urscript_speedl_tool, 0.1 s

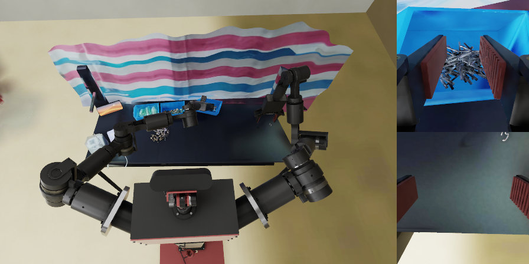R 373 1145 652, 1 100 -1, 100 0 5, 86. L 72 1241 820, 32 78 55, 94 -16 -31, 33. Camera 1288, 1 89 45, 100 -1 0

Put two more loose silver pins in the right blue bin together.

speedl(in_tool([0.000, 0.000, 0.000, 0.00, 0.00, 0.00]), a=5) # right
rq_move(0) # right
speedl(in_tool([-0.022, -0.086, -0.215, 0.00, -0.26, 0.31]), a=5) # left
rq_move(154) # left
